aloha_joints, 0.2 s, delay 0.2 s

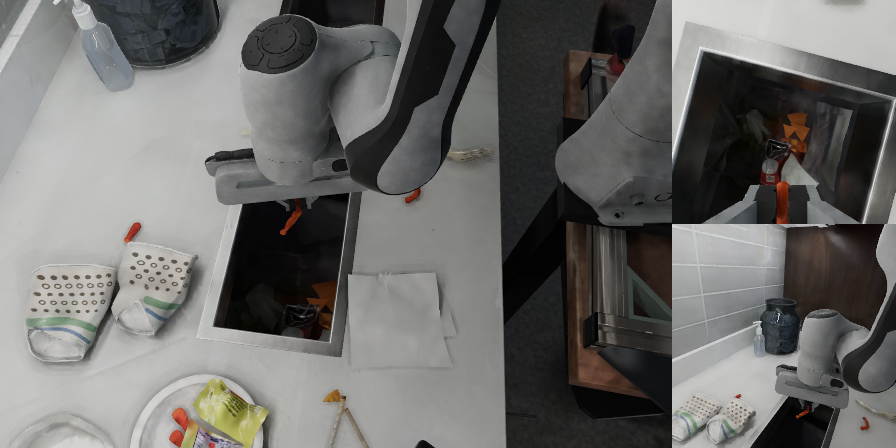R joints 12 24 5 -144 -10 167 144, 430 149 41, 0 0 -100, -95 -30 0, 6. Camera 312 501 667, 8 -46 -88, -98 -18 0
[0.207, 0.412, 0.094, -2.511, -0.178, 2.920, 2.516, 0.08]

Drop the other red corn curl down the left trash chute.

[0.207, 0.412, 0.094, -2.511, -0.178, 2.920, 2.516, 0.33]
